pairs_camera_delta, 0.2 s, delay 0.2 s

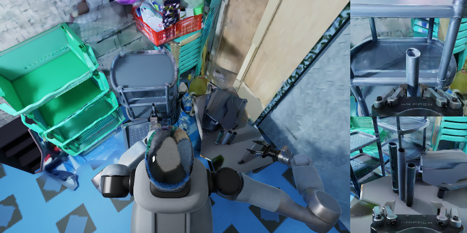R 474 182 1270, -61 -21 77, 67 -66 35, 69. L -137 -42 1371, -10 -56 82, 100 -7 6, 24. Camera 1370, 0 -47 -88

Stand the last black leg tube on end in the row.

R: position x=+0 y=+0 z=+0 grip=+1 | L: position x=+0 y=-4 z=-5 rotation rx=+0.4 ry=+0.0 rz=+0.3 grip=-10
